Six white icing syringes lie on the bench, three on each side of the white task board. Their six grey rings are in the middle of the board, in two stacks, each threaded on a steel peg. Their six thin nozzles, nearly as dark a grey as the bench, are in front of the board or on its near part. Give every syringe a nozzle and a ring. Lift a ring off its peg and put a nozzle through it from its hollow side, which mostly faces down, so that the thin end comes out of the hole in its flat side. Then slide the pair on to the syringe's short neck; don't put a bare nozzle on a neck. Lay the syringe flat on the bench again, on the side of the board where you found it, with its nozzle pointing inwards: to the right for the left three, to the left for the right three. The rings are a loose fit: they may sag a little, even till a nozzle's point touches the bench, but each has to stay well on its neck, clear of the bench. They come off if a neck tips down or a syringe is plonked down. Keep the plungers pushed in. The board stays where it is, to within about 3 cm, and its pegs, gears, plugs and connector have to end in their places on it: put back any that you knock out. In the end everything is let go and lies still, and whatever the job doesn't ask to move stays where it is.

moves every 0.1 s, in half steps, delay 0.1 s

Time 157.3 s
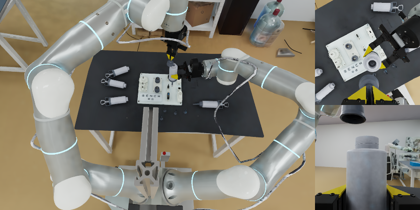C560 R523699414401504487487500599043e653644332 L521666409500600500585500447006e423607328

R488498501498498506490 L502508506
R490498501 L502508506
R494496502 L500506504
R498494502 L500504504
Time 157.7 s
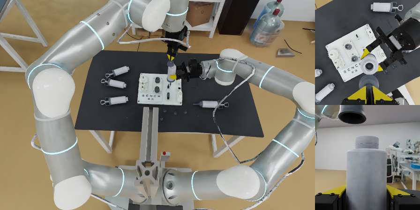C560 R521699414401501486486501599043e653646333 L522666409500600500584500447006e424607328

R500494502 L500504504
R500496502 L500504504
L500504504
hold
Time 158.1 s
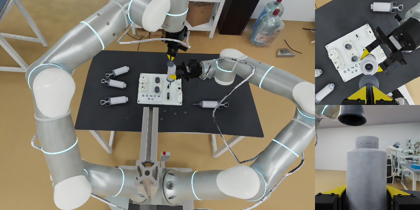C560 R521699414401501486486501599043e653646333 L522667409500600500585500447006e424607329

hold
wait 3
L504508508
L511516515
L515524521
